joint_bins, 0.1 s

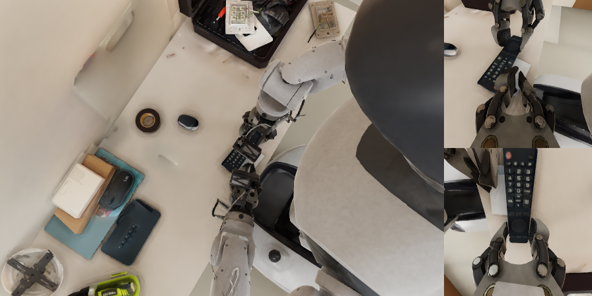R joints -74 -52 39 -119 -60 -27 73, 226 -51 27, 3 37 -93, 100 -8 0, 43. L joints 79 -39 -20 -103 74 -6 15, 186 28 27, 29 -88 -38, -95 -31 0, 0. Camera 202 155 954, 9 -14 -99, -85 -52 0

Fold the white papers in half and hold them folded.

129 128 126 129 128 129 127 0 128 128 128 128 128 128 128 0
